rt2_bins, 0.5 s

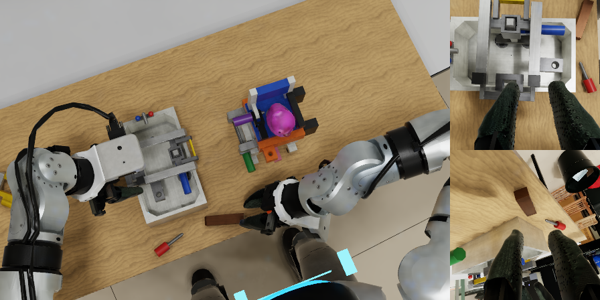R 189 -5 100, 18 57 -80, -80 56 22, 22. L 297 141 142, -2 -49 -87, -100 6 -1, 25. Camera 85 78 951, 24 -10 -97, -38 -92 0

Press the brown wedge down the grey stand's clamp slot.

0 129 120 122 115 105 161 180 129 127 128 128 127 129 167
